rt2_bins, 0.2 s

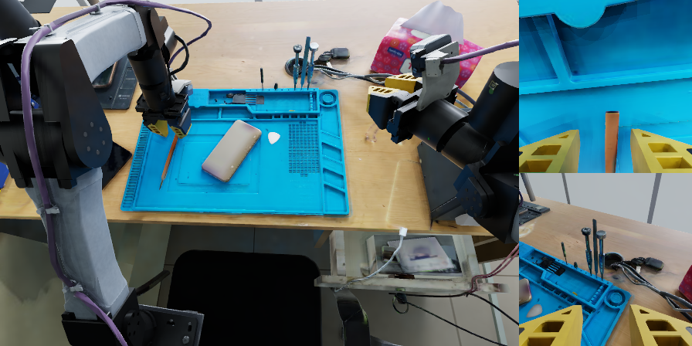R 407 -109 183, 78 56 -28, 58 -81 -1, 26. L 392 293 18, -24 0 -97, -2 -100 0, 29. Camera 79 17 552, 40 12 -91, 13 -99 -7

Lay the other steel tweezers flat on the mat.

0 128 128 128 128 128 128 185 132 115 139 125 107 127 175
